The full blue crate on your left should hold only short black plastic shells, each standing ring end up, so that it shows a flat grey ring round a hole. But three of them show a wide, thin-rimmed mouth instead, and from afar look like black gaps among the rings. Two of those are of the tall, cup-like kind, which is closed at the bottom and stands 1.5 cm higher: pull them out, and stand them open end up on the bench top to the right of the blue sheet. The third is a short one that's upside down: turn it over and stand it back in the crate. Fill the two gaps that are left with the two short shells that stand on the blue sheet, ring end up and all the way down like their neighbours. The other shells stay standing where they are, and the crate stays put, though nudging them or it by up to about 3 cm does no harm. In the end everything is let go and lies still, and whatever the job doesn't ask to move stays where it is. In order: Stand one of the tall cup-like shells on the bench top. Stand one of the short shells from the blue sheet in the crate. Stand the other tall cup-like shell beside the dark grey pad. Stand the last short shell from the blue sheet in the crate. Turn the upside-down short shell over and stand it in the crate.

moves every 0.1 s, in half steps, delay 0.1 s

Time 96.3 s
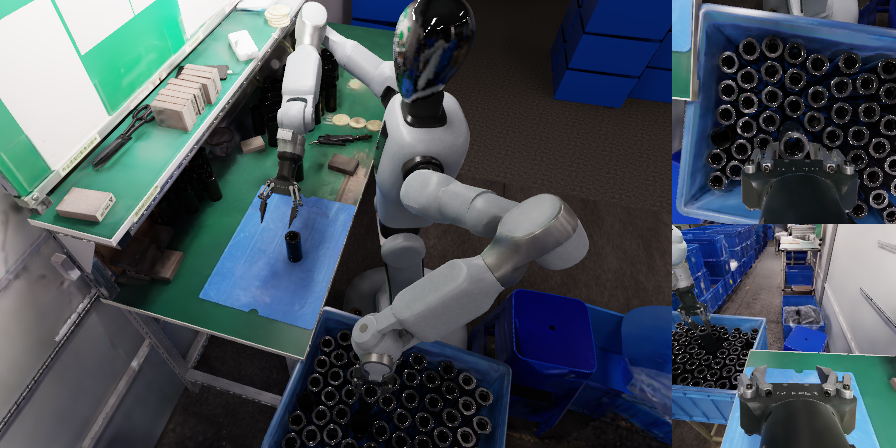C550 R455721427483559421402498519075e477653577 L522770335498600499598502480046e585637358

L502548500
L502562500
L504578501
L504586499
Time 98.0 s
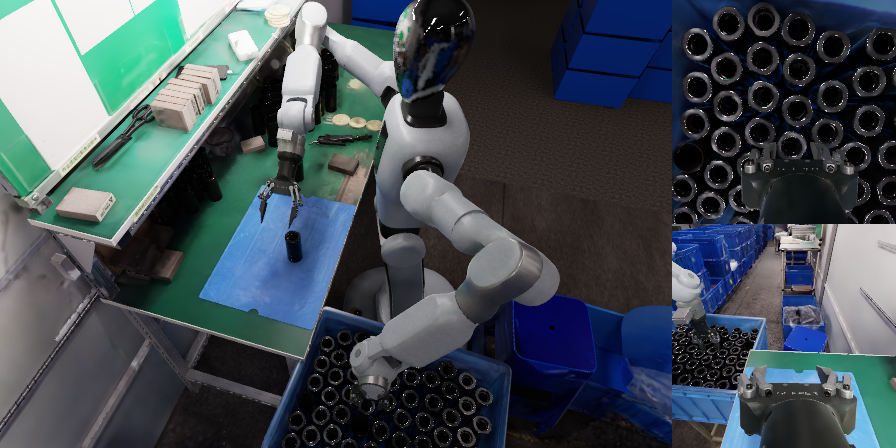C550 R455721427483559421402498519075e477653577 L522795335498600499598502480053e575646348

hold
L500482500
L500464500
L496438497500498500500
L494422499500496500500
L488436490498488502511
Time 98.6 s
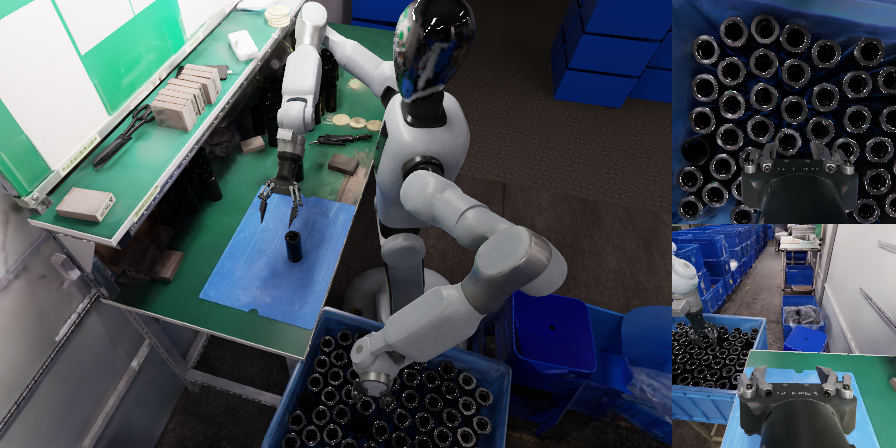C550 R455721427483559421402498519075e477653577 L523785334499600499598501482053e578643351

L486458485500480502511
L486478477500468502509
L484484465498460502500e488498498
L484488467500460500500e485500493
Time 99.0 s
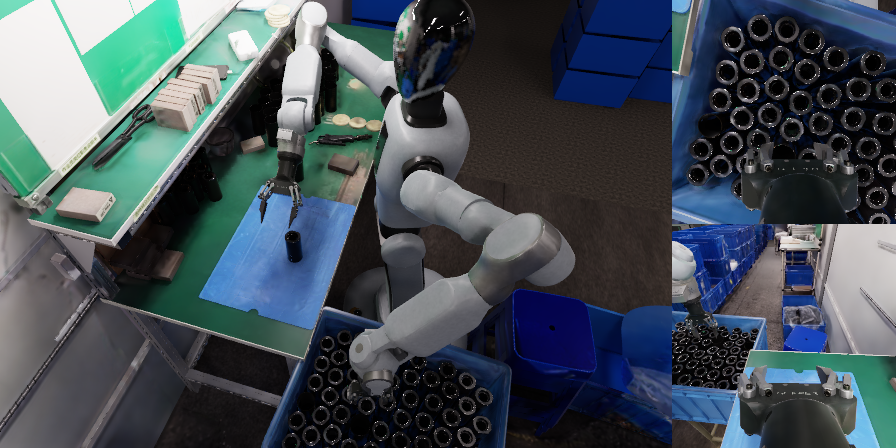C550 R455721427483559421402498519075e477653577 L520778331498600499600502507063e579640353

L484490465500460500500
L484492465498460500500
L485492469498462500500
L486504477500472500500
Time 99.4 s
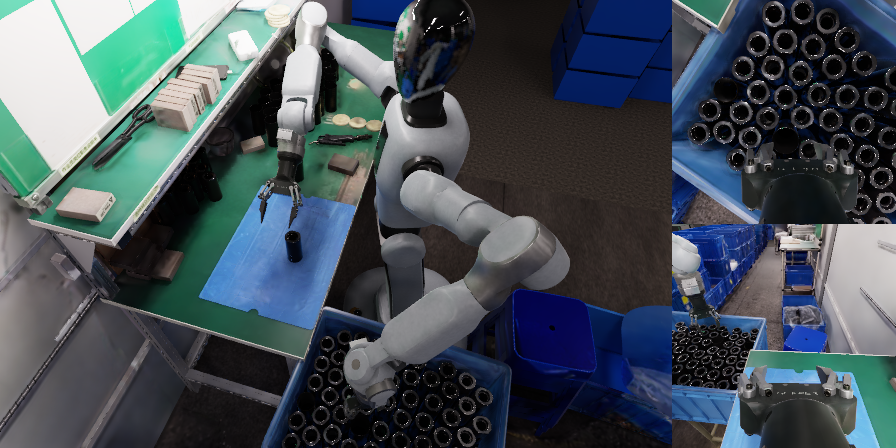C550 R455721427483559421402498519075e477653577 L517777327499600498595502532063e577642352

L489516482500478500500
L494532491500488500500
L499540496
L502526500
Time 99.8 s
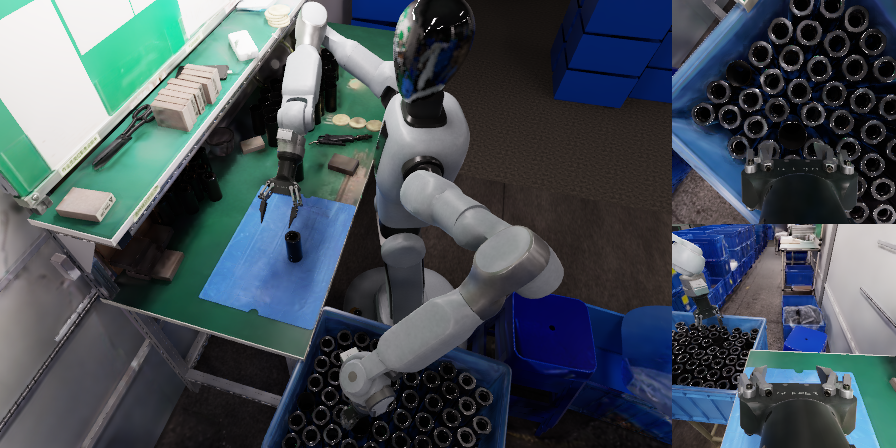C550 R455721427483559421402498519075e477653577 L516782324499600497591502540063e575644349

L500508502
hold
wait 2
L498516502
L497530504
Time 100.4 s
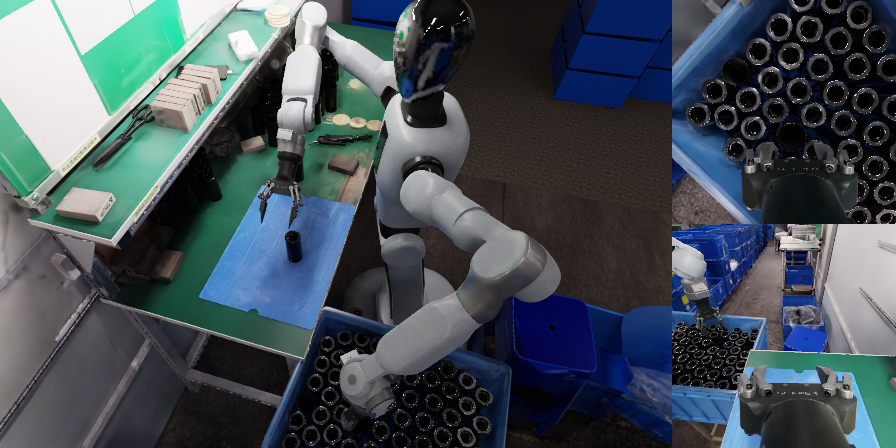C550 R455721427483559421402498519075e477653577 L516784324499600497591502541063e574646348

L499538504
L500534500500498500500
L500530500
L502528500
